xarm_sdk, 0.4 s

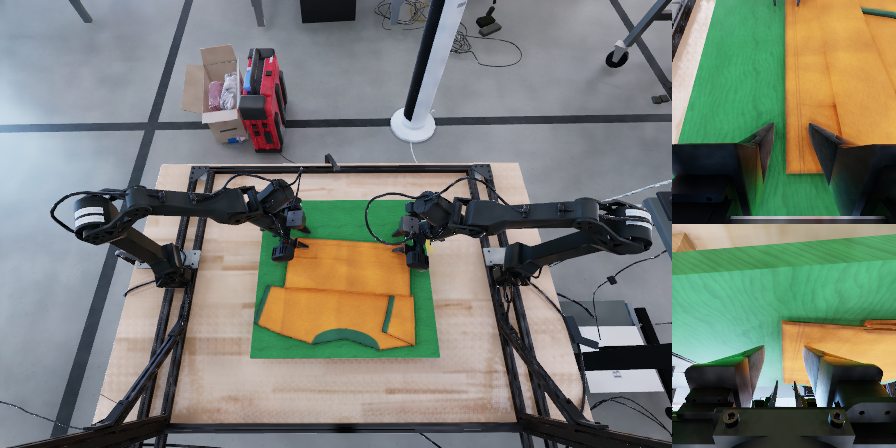R 74 -149 96, 4 62 -78, -100 8 1, 40. L 89 100 94, -7 -62 -78, -100 7 3, 39. Camera -259 9 931, 42 1 -91, 0 -100 -1
right.set_servo_cartesian([74.4, -148.8, 96.3, 179.5, 38.7, -94.7])
right.set_gripper_position(423)
left.set_servo_cartesian([89.0, 100.3, 94.0, 178.2, -38.3, -93.1])
left.set_gripper_position(414)

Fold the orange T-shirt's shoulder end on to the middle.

right.set_servo_cartesian([73.1, -149.5, 95.9, 180.0, 38.6, -94.3])
right.set_gripper_position(0)
left.set_gripper_position(0)
